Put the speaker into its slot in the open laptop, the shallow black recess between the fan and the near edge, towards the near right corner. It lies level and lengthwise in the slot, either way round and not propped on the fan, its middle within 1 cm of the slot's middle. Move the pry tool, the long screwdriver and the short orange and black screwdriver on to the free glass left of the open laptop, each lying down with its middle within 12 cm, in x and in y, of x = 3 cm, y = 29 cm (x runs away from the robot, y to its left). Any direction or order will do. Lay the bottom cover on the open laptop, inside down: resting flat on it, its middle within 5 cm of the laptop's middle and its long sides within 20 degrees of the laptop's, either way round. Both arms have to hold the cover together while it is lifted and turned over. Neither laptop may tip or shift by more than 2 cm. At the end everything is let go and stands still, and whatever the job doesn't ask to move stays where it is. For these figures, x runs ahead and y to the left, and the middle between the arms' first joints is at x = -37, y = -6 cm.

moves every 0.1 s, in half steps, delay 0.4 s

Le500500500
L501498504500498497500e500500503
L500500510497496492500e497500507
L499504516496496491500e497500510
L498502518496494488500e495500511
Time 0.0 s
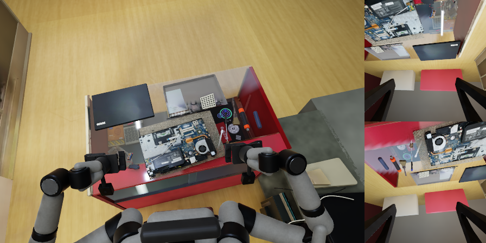C562 R548704328489582556401495488089e599703249 L428702316501580560400505495090e392704230

L499502523495492484500e495500514
L501502529495490479500e495500516
L501504532494488477500e493498517
L500506534492488476500e492498520
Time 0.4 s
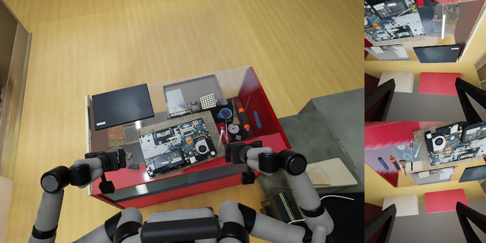C562 R548704328489582556401495488089e599703249 L428704318504582557401510492090e392704231

L501508539490488475500e492496523
L500506542490484475500e492496526
L500504544491482474500e492494526
L501508546490482473500e492494526
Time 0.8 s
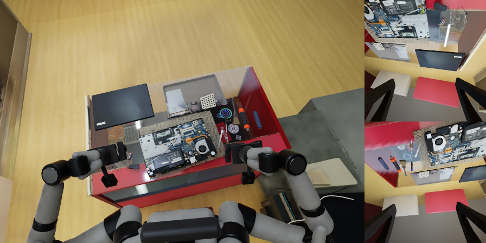C562 R548704328489582556401495488089e599703249 L428706324512585552404523484090e390704234

L502514548487482472500e491492529
L502514550486480473500e491492529
L502514550486478473500e492490530
L502516550487478475500e493490527
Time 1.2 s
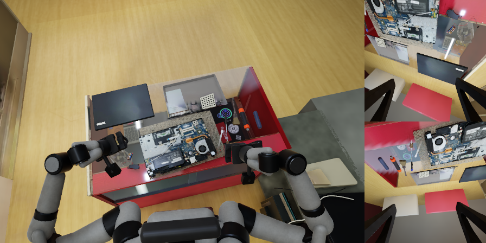C562 R548704328489582556401495488089e599703249 L429710330521586546411536472090e389703238

L502522548485476476500e494488526
L502526548484476477500e494488526
L503528545483476480500e496486528
L503528542485474483500e496484525
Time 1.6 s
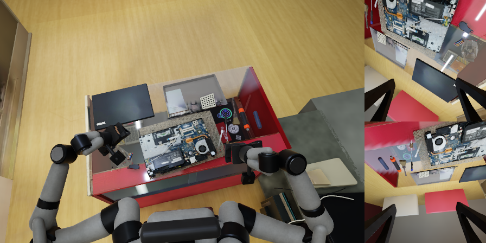C562 R548704328489582556401495488089e599703249 L430717340534587537427549452090e387702245

L503532538484474485500e496484522
L504542529481474487500e499484523
L502542526483474490500e498482521
L502540523484474492500e500480520
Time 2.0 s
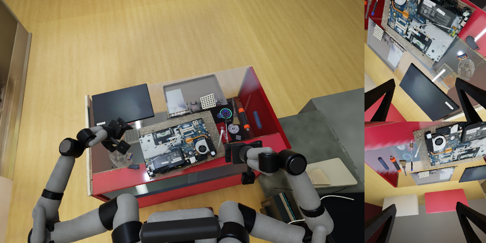C562 R548704328489582556401495488089e599703249 L432725347541586530442550435090e386700249

L501546514484474495500e501480519
L497546510484474499500e502480516
L498548501483476500500e502478516
L498548494482478503500e503478515
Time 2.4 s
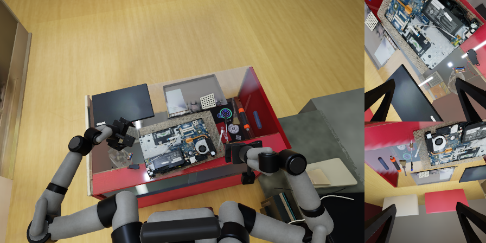C562 R548704328489582556401495488089e599703249 L434737352545586524463542417090e386697254

L494546492485480506500e504478512
L492542489487480507500e503480510
L489540485489480508500e503480508
L489542478487482509500e503480508
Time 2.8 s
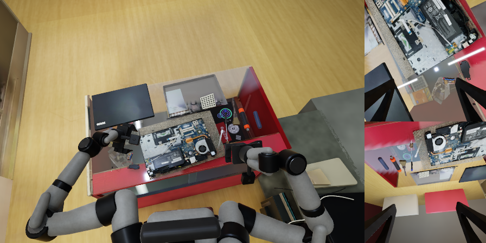C562 R548704328489582556401495488089e599703249 L436750351543589517479529407090e386693257

L490538475488484511500e505482506
L483530480491486511500e504482505
L485528479493488510500e504484502
L484526477493488510500e504486502
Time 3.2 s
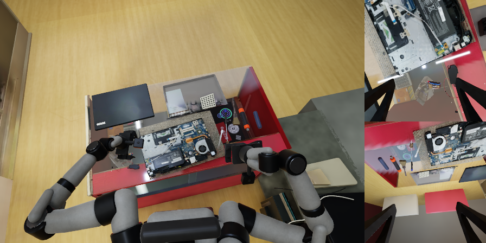C562 R548704328489582556401495488089e599703249 L435760347538592512490517402090e387690259

L484522477493490510500e503486500
L484516482495492511500e503486500
L485514486497492510500e503488500
L487510492499494506500e503492500
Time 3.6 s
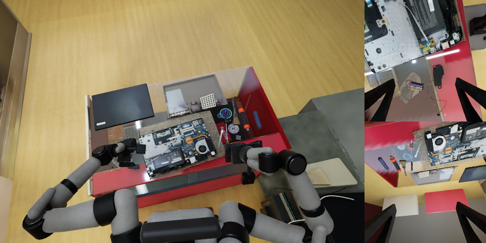C562 R548704328489582556401495488089e599703249 L434770338530595505499505400090e387687259

L488506497501496504500e500494500
L488502501501496504500e500496500
L492498503e501498502
L495496506
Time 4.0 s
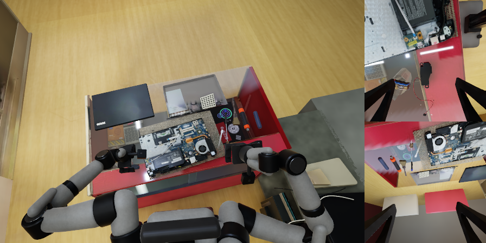C562 R548704328489582556401495488089e599703249 L432774332525597500504499400090e388685259

L496496508
L495496506
L495496506
L496498505
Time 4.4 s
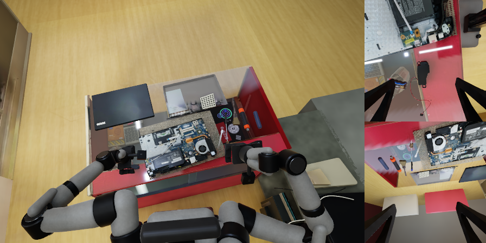C562 R548704328489582556401495488089e599703249 L432775331523597500505499400090e388684259

L496498505
hold
hold
hold
hold
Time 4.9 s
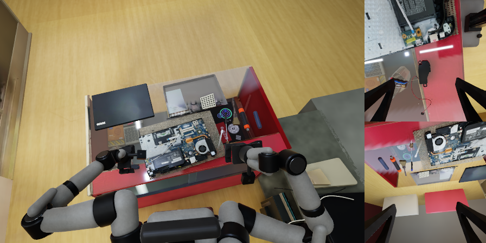C562 R548704328489582556401495488089e599703249 L431775332523597501505499400090e388684260

L496520501500496500495
L491536501500494500495
L494548499500494500490
L499552496499496498490
L504554495499498498490
L505556494497500500490
L511540492498502497490
L511522492498502497490
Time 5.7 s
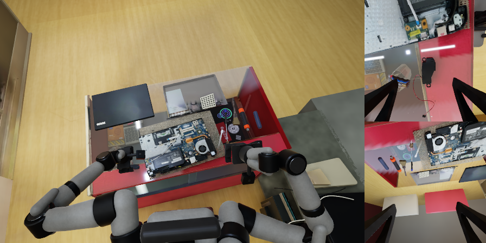C562 R548704328489582556401495488089e599703249 L429781333521598503509501400078e388688260

L506510495499502498490
L505506496499500498490
L505506494499500498490
L506506495499500498490
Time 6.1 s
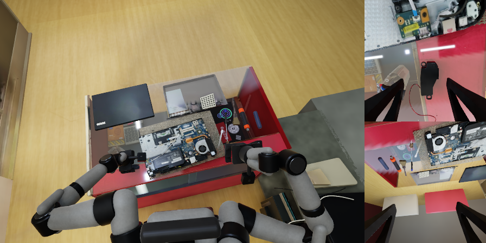C562 R548704328489582556401495488089e599703249 L429789333521598503510501400061e389694261

L506504495499502498490
L505504496499500498490
L502502496499500498490
L500502497499500498490
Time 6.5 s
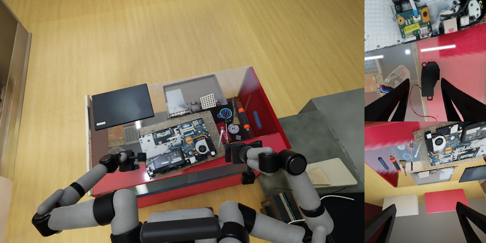C562 R548704328489582556401495488089e599703249 L429789333521598503510501400044e389694261

L500500500500500500490
L499500498500500500490
L499500498500500500495
L500500500500500500495
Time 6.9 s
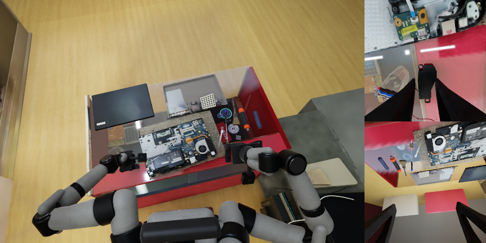C562 R548704328489582556401495488089e599703249 L429790333522598503509501400027e389694261

L501474502500500500495
L500448500500500500505
L500428503
L496424505
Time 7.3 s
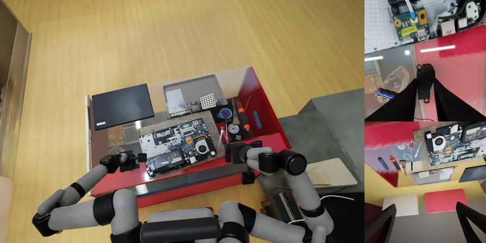C562 R548704328489582556401495488089e599703249 L429790333522598503509501400025e389694261

L495452504
L495480504
L500494500
L500496500
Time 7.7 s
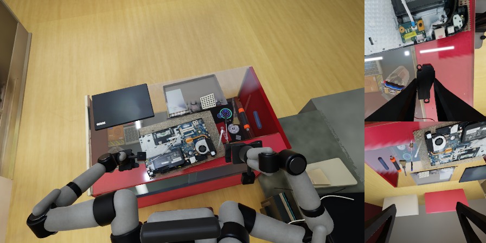C562 R548704328489582556401495488089e599703249 L430781332523597502510500400025e388689260

L502496499
L502496499
hold
hold
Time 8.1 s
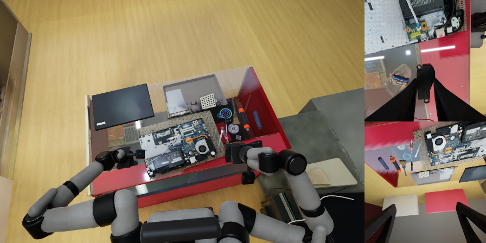C562 R548704328489582556401495488089e599703249 L429777333522597503509501400025e388685260

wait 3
L530498503
L559496507500496500500
L573496512
L572496514502500499500
L571496516502496499500
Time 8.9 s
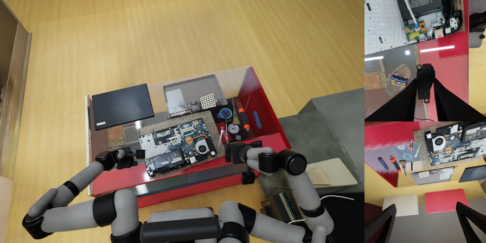C562 R548704328489582556401495488089e599703249 L430777332522598503510500401025e388686260

L572494514
L571494513502500499500e521522539
L572496514503498500500e527522547
L565492525506496501500
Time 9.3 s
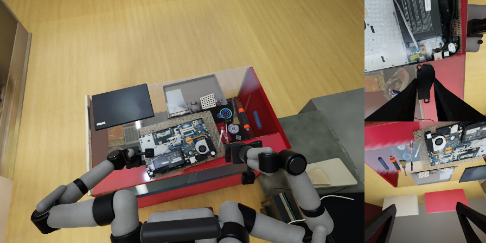C562 R548704328489582556401495488089e599703249 L440777333521598502513499401025e389691263

L562492524506496501500
L567498518503496500500
L566500516
L564498520504496499500
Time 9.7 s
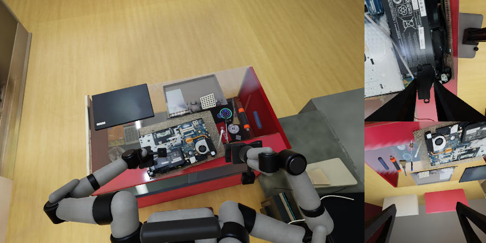C562 R548704328489582556401495488089e599703249 L456777334522598501515498401025e394698272

L567498521506494501500
L565498518
L569498517504498499500
L567498521503494500500
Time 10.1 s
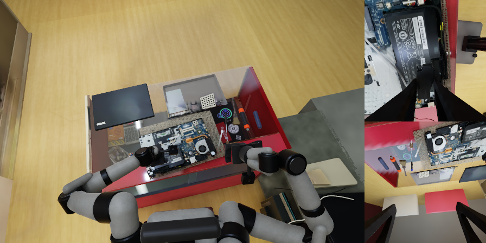C562 R548704328489582556401495488089e599703249 L469776336522597502518498402025e400705279

L567498518
L569496517504498499500
L570498518506496501500
L566498516503496500500e557512535
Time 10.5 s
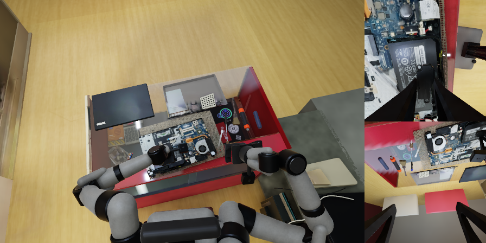C562 R548704328489582556401495488089e599703249 L480776337522598503521498402025e407711286

L568498515503496500500e559512534
L569498517503496500500
L568496515504496499500
L563500512
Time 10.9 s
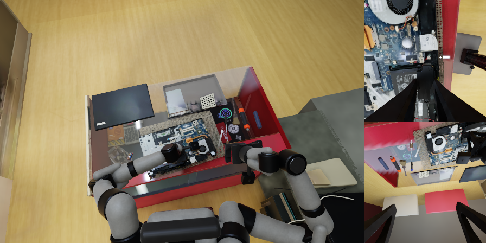C562 R548704328489582556401495488089e599703249 L495776340522597504524498403025e420717293

L553506509
L547506508
L539502509
L530504508503498500500
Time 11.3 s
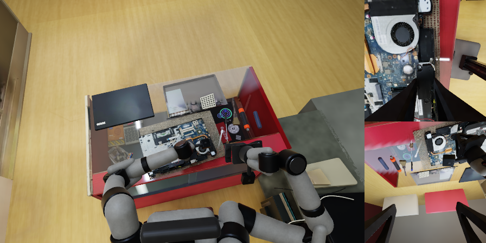C562 R548704328489582556401495488089e599703249 L507775342522597505527499404025e431719299

L521510505
L515514504
L509514506e512496506
L509512506e512494506
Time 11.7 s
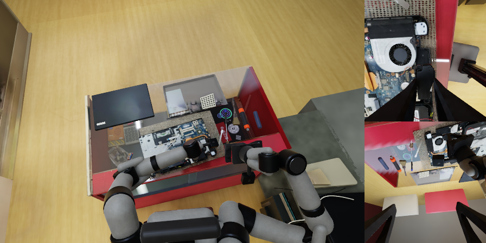C562 R548704328489582556401495488089e599703249 L516776343522597505527499404025e439721301

L510508507
L511504512
L511506509
L507506507
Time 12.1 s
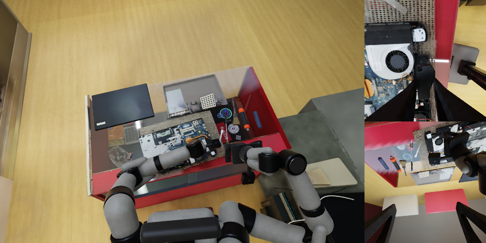C562 R548704328489582556401495488089e599703249 L519778342522597504528498404025e442722301

L505504506
L502502506
L502504506
L502504506
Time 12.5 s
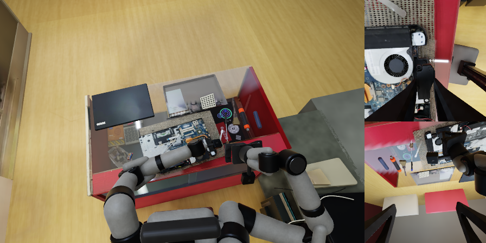C562 R548704328489582556401495488089e599703249 L520779343522597505528498404025e443721302

L502504506
hold
hold
hold
hold
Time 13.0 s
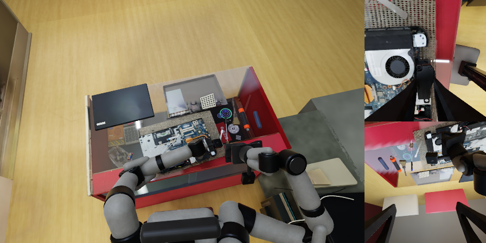C562 R548704328489582556401495488089e599703249 L521779344522597505528499404025e444721302

L497512500501498502500
L496524501
L496528498
L496524498
L496520501
L497518500
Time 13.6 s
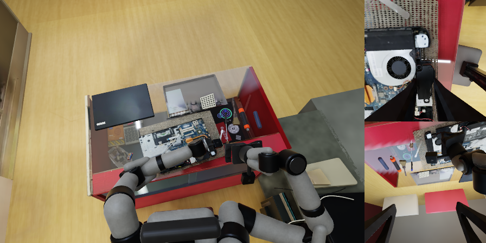C562 R548704328489582556401495488089e599703249 L521781344521597507528501404025e444722302

L497510500498498501514
L498504501500500500507
hold
hold
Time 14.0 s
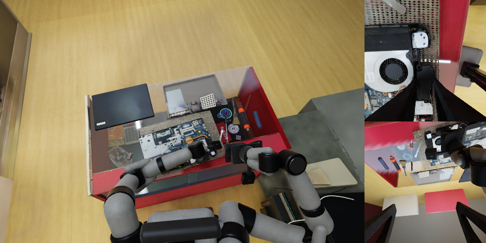C562 R548704328489582556401495488089e599703249 L520785344521597507528500404025e445724300

hold
hold
hold
L500478500
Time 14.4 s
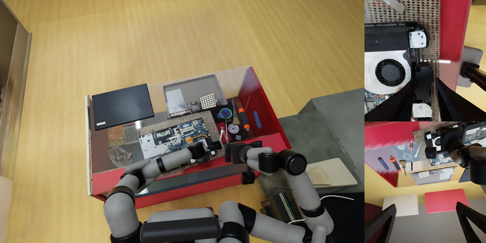C562 R548704328489582556401495488089e599703249 L521786344522597507528500404032e445725300

L500454500
L500438500e492466520
L501438502e494462522
L495462506
L496484505
L498498497
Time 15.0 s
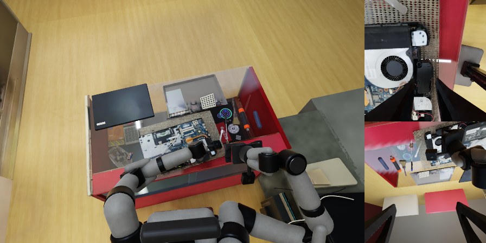C562 R548704328489582556401495488089e599703249 L521782343521598507528500404031e444723301

hold
hold
hold
hold
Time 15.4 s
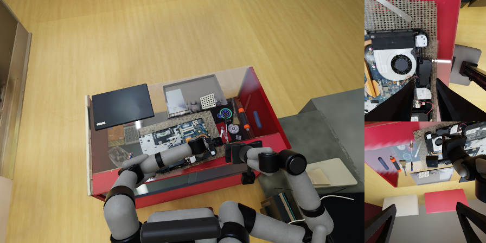C562 R548704328489582556401495488089e599703249 L520775344521597507528501404031e444719303

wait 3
L506500508504514505500
L512500513507530510500
L515496521510536510500
L519488526511538509500
L519492523510538510500
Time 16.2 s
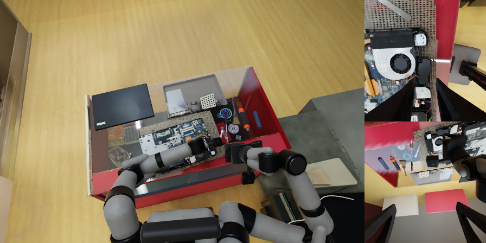C562 R548704328489582556401495488089e599703249 L520776344521598507527502404031e444717304

L515494524510536510500
L516494523510538510500
L516494523510538510500
L516494523510538510500
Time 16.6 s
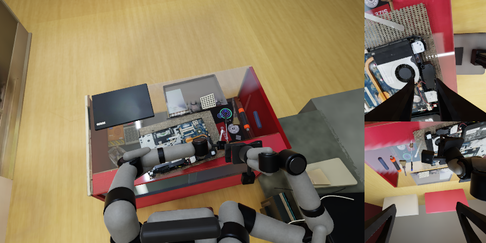C562 R548704328489582556401495488089e599703249 L523776346516598508502508400031e445706308

L515494521510538510500
L516496518510538510500
L516496518511536512500
L516496518511536512500
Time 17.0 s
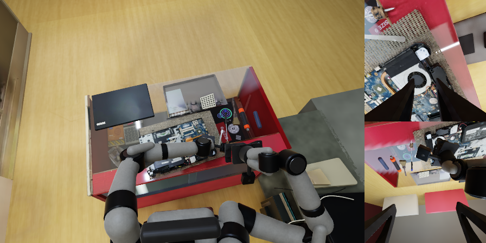C562 R548704328489582556401495488089e599703249 L526776350513599511475514404031e449696311

L515496517510538510500
L513496518508538511500
L508500519509538513500
L511498519511538512500
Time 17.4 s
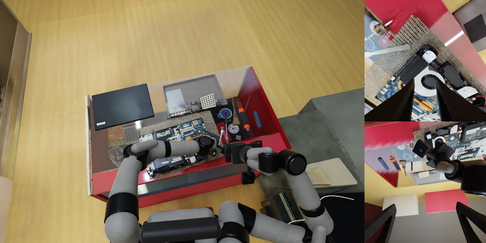C562 R548704328489582556401495488089e599703249 L529776353510598515453517414031e453691311

L513498515509538513500
L513498518509536513500
L513496518511536512500
L512498516511538512500
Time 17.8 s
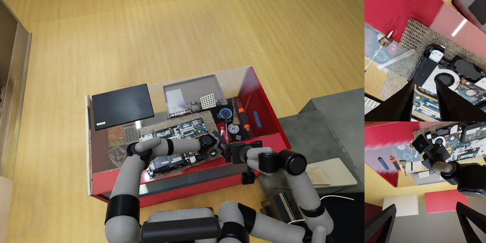C562 R548704328489582556401495488089e599703249 L532776356508598519428519433031e457687312

L511498519511538512500
L512498521511536512500
L518498522511538512500
L520498520510538510500
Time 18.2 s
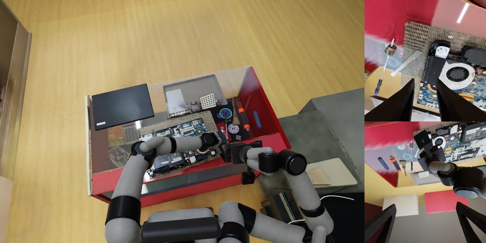C562 R548704328489582556401495488089e599703249 L535776359507597524412517456031e460685311

L521498522510538510500
L521500522511538512500
L522500521511538512500
L525502514509534509500
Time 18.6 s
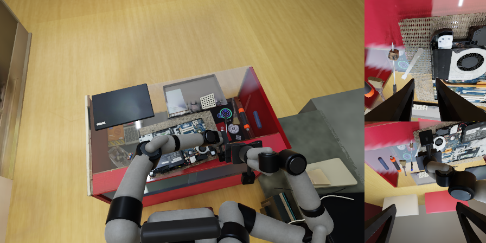C562 R548704328489582556401495488089e599703249 L537776362506596528403513479031e465684311

L521504512507528507500
L516504508505524506500
L508502504504514505500
L507506503502508503500
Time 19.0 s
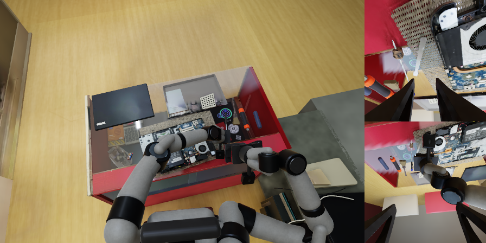C562 R548704328489582556401495488089e599703249 L540776367508594533400506506031e472684310

L505510504502508503500
L504512502500508503500e507516500
L506512501500508503500e504518499
L501514502502506503500
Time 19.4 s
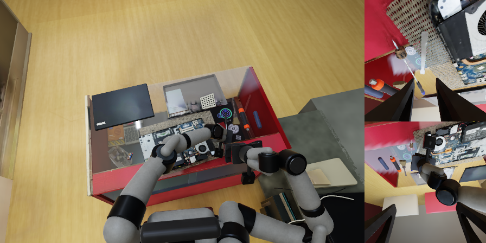C562 R548704328489582556401495488089e599703249 L544776369510593536403502522031e478685308

L496512501
hold
hold
hold
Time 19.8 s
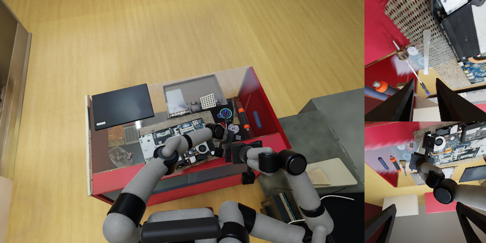C562 R548704328489582556401495488089e599703249 L545777370511593536404501527031e479688308

hold
hold
hold
L501504502
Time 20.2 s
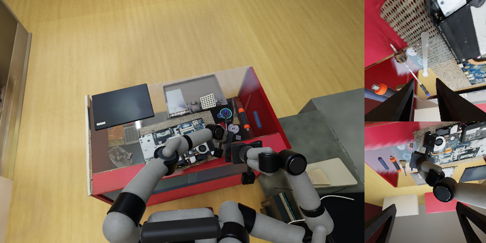C562 R548704328489582556401495488089e599703249 L545779370511592537404500529031e480688308

L502508503
L502512503
L504512502
L506510501497500500500
L506506498
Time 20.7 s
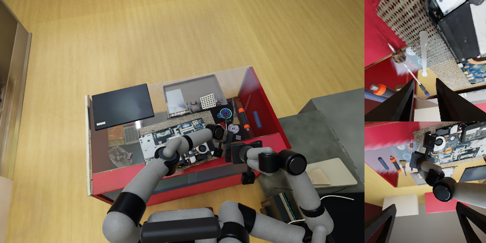C562 R548704328489582556401495488089e599703249 L544779371510592538404499529031e481689308

L506506498e495514504
L506508501e495516506
L500514500
L496516501
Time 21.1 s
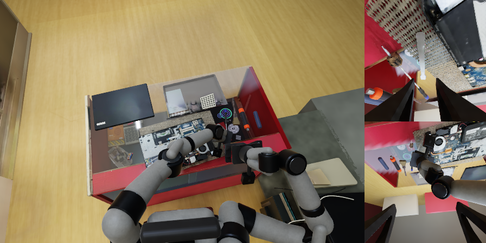C562 R548704328489582556401495488089e599703249 L544782372509592537404498529031e484690306

L502512503
L510504497e492516506
L507508493e478524511
L498512497
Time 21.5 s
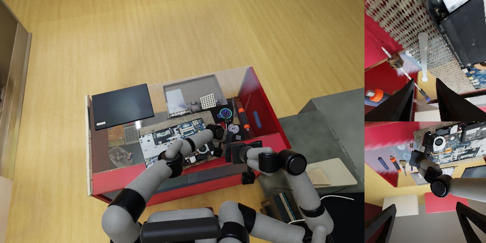C562 R548704328489582556401495488089e599703249 L544784373510592537404498529031e484693307

L485520503
L500500500500500500500
L500500500500500500500
L502496503
